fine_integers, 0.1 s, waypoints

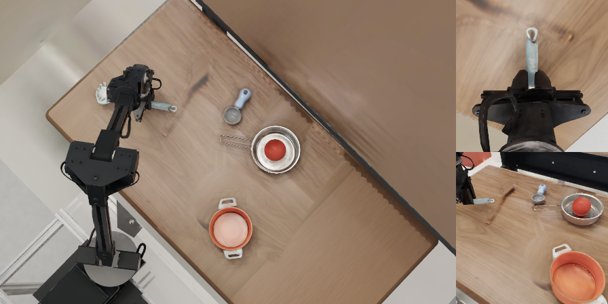R 263 180 36, -1 0 -100, -86 -51 1, 11. Camera 119 -182 1372, 13 13 -98, 68 -73 0
26272,18020,3566,27196,-15547,-154,1087

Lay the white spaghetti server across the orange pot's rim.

25331,11778,4968,26988,-15915,-58,0
